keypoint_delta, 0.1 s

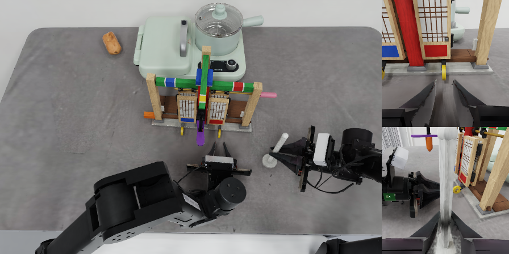R 216 613 268, -90 29 33, 34 -2 94, 12. L 80 671 311, 9 17 98, 100 0 -9, 20. Camera 702, 0 87 49, 100 0 0

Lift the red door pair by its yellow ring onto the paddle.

R499499497500492510492493487 L502503520505500499496500500
